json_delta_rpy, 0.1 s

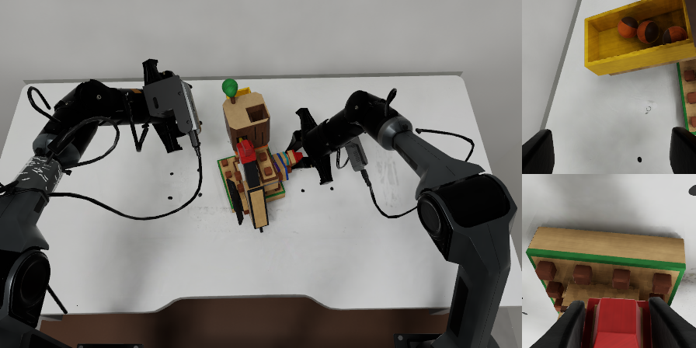R 403 -68 94, 3 53 -85, -95 -25 -19, 32. L 447 137 238, 50 -51 -70, -87 -24 -44, 65. Camera -1 4 850, 44 0 -90, -2 -100 -1

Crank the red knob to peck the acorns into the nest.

{"right": {"position": {"x": -3.4, "y": -0.9, "z": -2.6}, "grip": 0.00}}
